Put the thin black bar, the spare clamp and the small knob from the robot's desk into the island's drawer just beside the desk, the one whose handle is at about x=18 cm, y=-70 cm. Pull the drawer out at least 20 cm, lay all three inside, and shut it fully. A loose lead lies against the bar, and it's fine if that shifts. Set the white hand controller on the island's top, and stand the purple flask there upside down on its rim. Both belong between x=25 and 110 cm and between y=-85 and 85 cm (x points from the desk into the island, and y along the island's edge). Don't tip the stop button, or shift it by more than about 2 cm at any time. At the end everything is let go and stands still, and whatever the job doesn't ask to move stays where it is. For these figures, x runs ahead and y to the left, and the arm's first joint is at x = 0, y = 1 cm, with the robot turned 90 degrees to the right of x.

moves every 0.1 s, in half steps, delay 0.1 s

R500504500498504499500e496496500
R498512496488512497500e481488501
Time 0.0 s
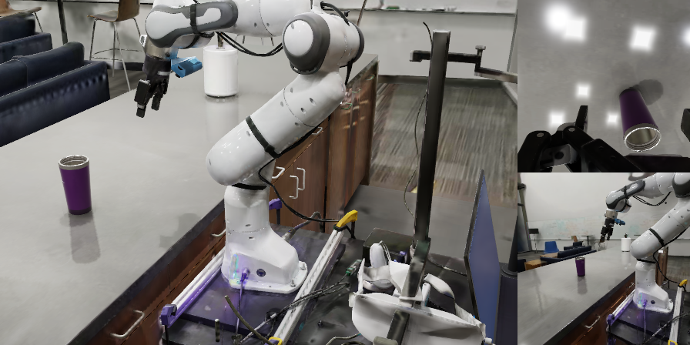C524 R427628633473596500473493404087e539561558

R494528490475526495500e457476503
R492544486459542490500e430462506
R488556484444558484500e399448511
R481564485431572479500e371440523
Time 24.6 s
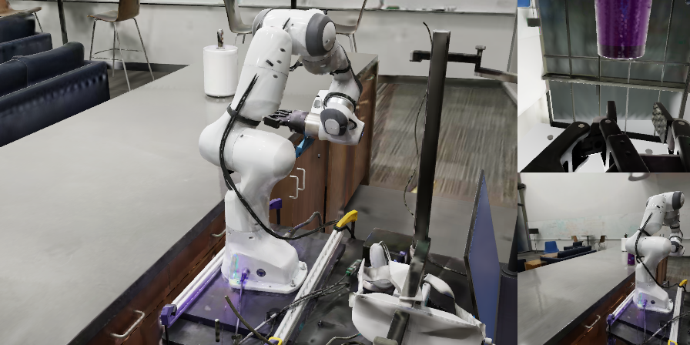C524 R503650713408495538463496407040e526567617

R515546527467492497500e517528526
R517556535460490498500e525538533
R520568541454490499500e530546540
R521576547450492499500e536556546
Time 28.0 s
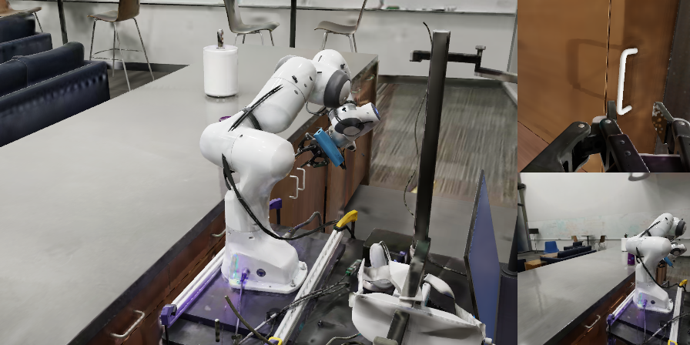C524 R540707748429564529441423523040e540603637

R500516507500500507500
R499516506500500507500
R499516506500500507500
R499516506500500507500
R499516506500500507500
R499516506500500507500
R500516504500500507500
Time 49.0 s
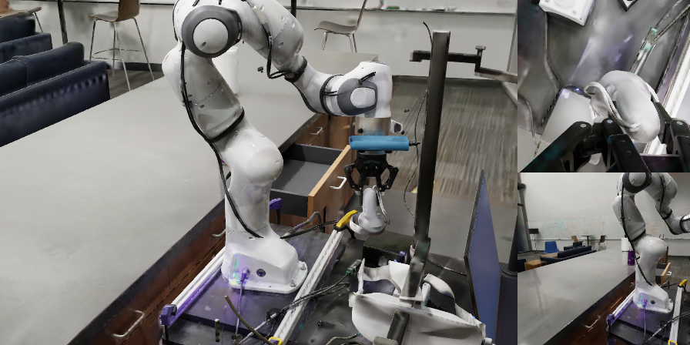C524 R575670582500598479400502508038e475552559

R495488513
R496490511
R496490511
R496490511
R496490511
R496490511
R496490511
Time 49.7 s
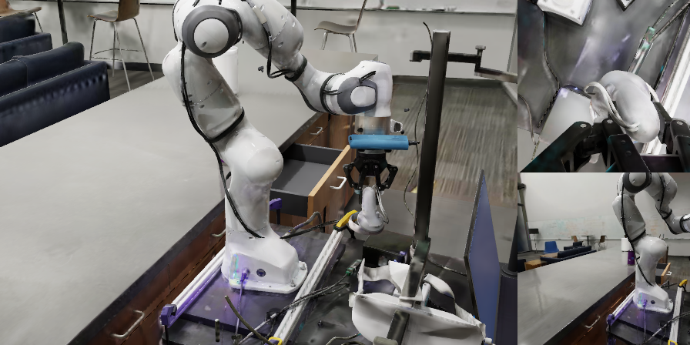C524 R575669583499598479400501509038e475552559

R498490511
R500494507
R501496503
hold
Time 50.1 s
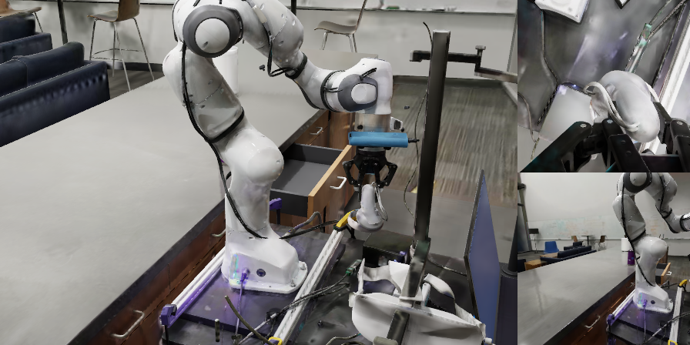C524 R575668584498598479400500509037e475552559

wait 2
R499500506e503500499
R499500522e508498498
R497498549503500499490e516496496
R495496580e527494493
R488494609504502498490e538492494
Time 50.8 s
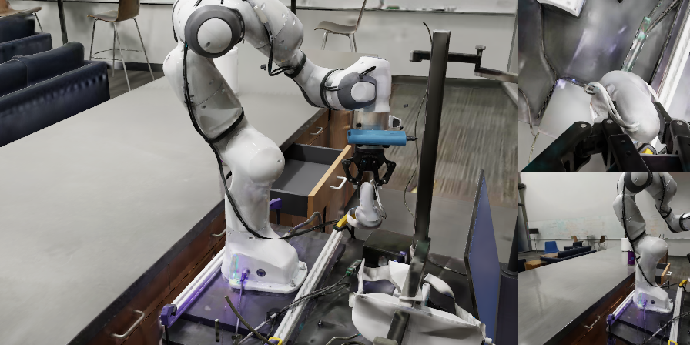C524 R574668588499598480400500510037e476552558

R480494636e550488497
R465494657501502498490e560486504
R445494676501500498490e567486511
R420494687503500499490e570484519
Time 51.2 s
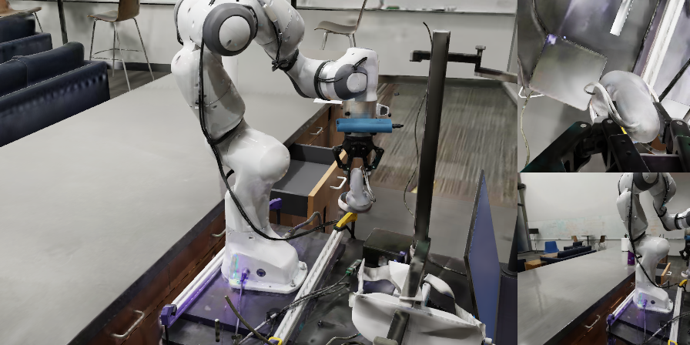C524 R570666610501599483401502510037e481551556

R393496695e569486528
R364496692502502501490e566486538
R338498686e562486549
R311500673e555488557
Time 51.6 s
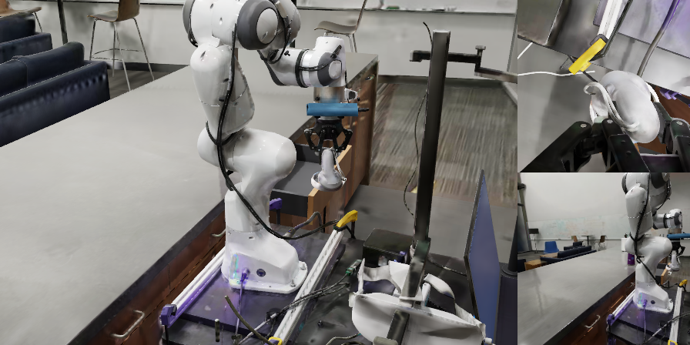C524 R551664640501599486401503510037e490549558

R286500652498502503490e544490564
R268502627495502504490e534492570
R256504600495504504490e521494572
R252506570494504503490e510494570
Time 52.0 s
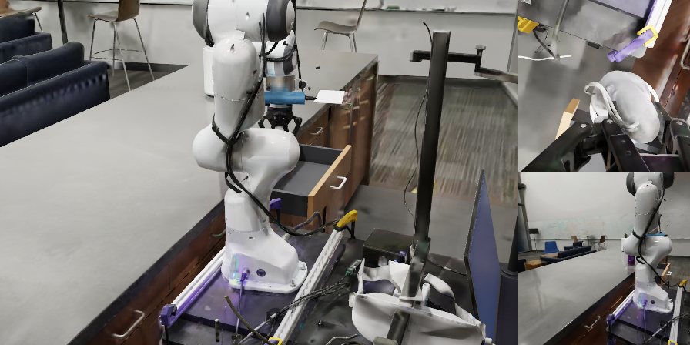C524 R515663664499599487400501509037e496548564

R255506541492502502490e500496569
R265508515490502501490e491498564
R283508493491502499490e485500558
R307510479491502499490e479500553
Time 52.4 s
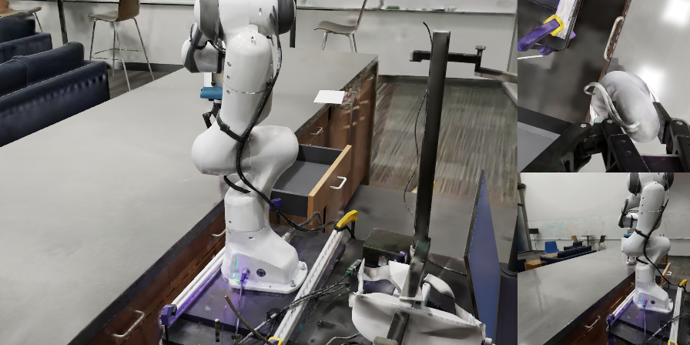C524 R474663669497599485400499509037e497548572

R335510470491502499490e477502544
R368508468492504498490e476502537
R405508473492504498490e480502530
R443508486495504497490e484502523
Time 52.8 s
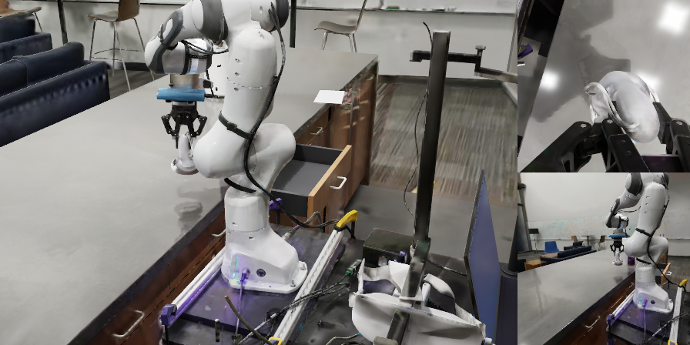C524 R446663663497598481400499508037e494548576

R478508499497504498490e489502519
R499508506
R509506508
R511506509
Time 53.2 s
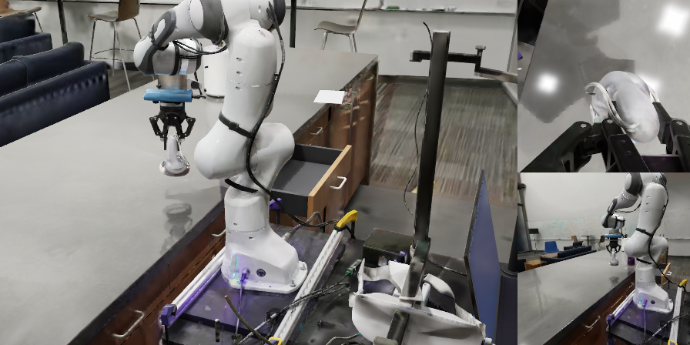C524 R439663661498598480400499509037e493548578

R511506509
R511506509
R512506507
R512506507
R511506509
R509506508
R509504508
R509504508
R510504506
R510504506
R510504506
R510504506
R510504506
R510504506
R506504506
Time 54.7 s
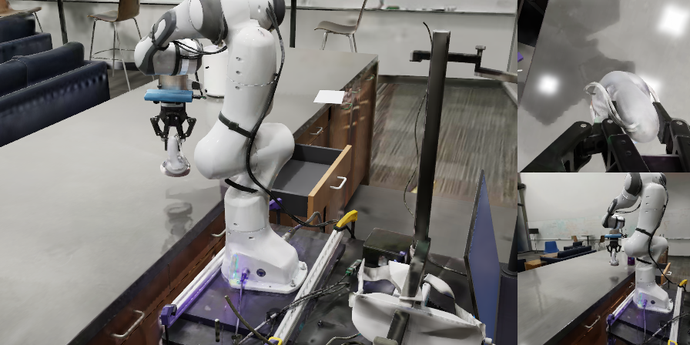C524 R440664661498598480400500510037e493548578

R504502505
hold
hold
hold
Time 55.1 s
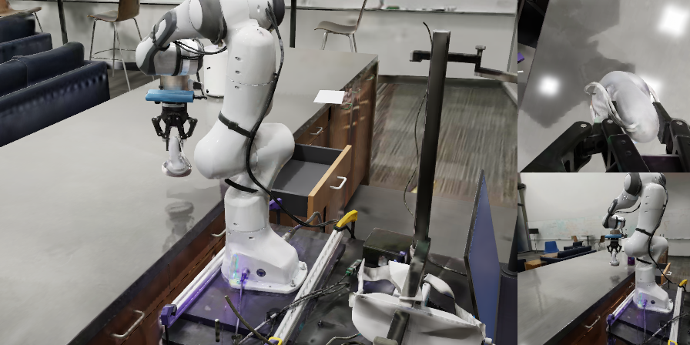C524 R441664662498598479401500511037e492548579

hold
R501522498
R501544498
R500558500
R499566502
R498562499
R497556498
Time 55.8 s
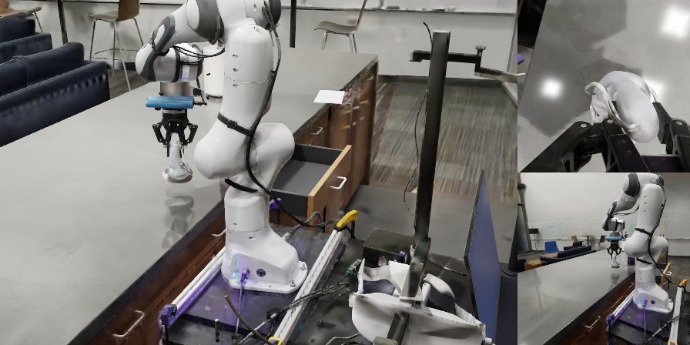C524 R441670662499598478401502511037e490548583

R495550497
R496546495504496505490
R494534494504496505490
R494522494504496505490
